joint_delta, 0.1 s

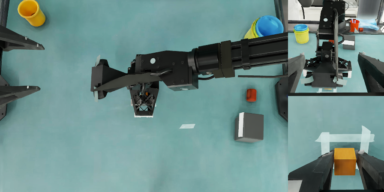R joints -2 32 -1 0 59 -1, 16 0 27, 1 1 -100, 100 -2 1, 24. L joints 0 -56 70 -1 -11 -1, 1 184 293, -1 -100 -7, -100 0 4, 67. Camera -131 7 668, 21 -1 -98, -1 -100 1

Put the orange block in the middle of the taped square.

R500512502499498499476
